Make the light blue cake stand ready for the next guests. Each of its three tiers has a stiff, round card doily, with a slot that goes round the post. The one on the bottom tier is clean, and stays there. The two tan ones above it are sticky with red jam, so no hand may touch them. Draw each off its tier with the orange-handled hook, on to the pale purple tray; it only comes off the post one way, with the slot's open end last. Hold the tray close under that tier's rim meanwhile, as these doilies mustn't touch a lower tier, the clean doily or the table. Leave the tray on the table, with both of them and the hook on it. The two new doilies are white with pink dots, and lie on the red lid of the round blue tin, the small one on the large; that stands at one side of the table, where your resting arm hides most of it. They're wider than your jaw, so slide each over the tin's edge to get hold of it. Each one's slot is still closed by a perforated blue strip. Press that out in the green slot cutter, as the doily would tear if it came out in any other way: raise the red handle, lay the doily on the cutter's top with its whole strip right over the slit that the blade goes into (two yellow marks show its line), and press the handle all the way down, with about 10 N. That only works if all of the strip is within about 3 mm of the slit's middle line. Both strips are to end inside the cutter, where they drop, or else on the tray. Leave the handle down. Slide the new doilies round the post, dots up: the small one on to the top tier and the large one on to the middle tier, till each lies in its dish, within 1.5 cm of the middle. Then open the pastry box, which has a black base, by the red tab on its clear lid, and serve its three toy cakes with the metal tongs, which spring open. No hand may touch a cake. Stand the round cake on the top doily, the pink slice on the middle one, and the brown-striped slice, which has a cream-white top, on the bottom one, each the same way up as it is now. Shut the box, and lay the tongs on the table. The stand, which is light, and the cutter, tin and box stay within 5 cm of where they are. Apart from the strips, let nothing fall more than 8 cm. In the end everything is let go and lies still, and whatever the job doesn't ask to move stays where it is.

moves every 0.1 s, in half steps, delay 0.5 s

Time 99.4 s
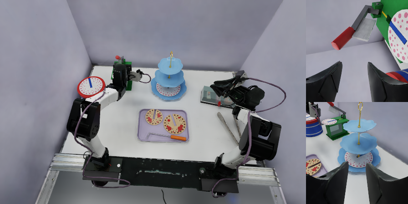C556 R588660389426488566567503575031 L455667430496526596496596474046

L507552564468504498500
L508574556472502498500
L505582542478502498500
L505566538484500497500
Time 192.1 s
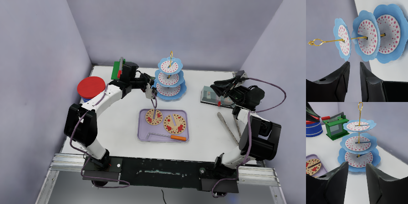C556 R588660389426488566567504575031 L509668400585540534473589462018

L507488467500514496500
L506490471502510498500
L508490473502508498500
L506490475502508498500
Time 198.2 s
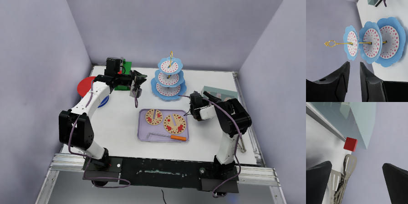C556 R607714390572533561526406520092 L499658394593532519476591466018

R501498514
R497494512
R497494512
R497496512
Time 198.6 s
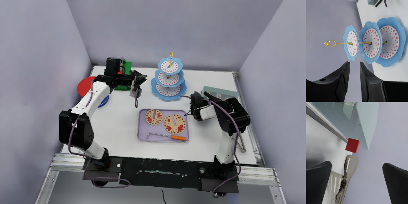C556 R608715391573532561526405520092 L499658394593532519476591466018

R497496512
R497496510
R497496508
R497496508
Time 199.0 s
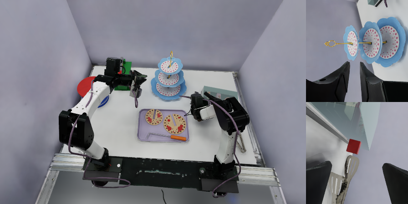C556 R608715391573532561526405519092 L499658394593532519476591466018

R498498504
hold
hold
hold
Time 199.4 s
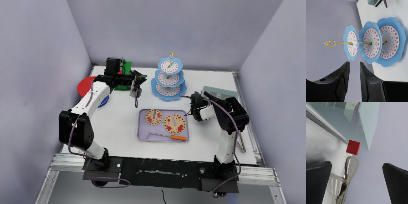C556 R608715392573531561525405519092 L499658394593532519476591466018

hold
R509502509
R516500519498498498500
R524500526
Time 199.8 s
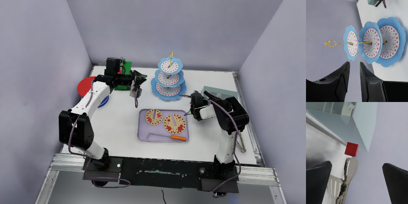C556 R608715393572531562526405518092 L499658394593531519476591466018

R528498528
R526498528
R524496528
R524496528
R524496526
R517498517500500500500
R509500509
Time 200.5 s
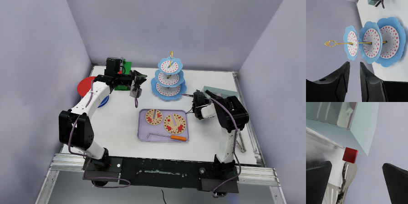C556 R612715395573531561525405519092 L499658394593531519476591466018

R501488508
R495478510502500502500
R495464512500500504500
R497454514496500506500
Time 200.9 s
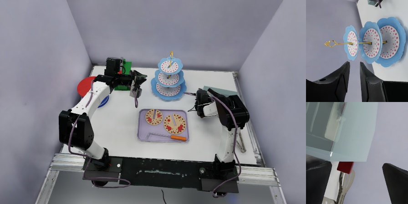C556 R617716399573531561525405519092 L499658394593531519476591466018

R500456506489498509500
R502458500481498514500
R504452502483500515500
R505440508489502515500
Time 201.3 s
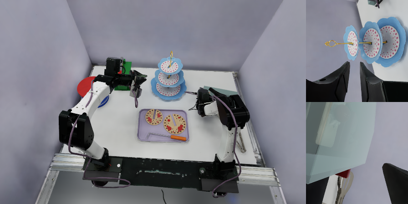C556 R618715400573531560525405519092 L499658394593531519476591466018

R507432513495502514500
R509428517497504514500
R510426523501504514500
R510424527503504514500
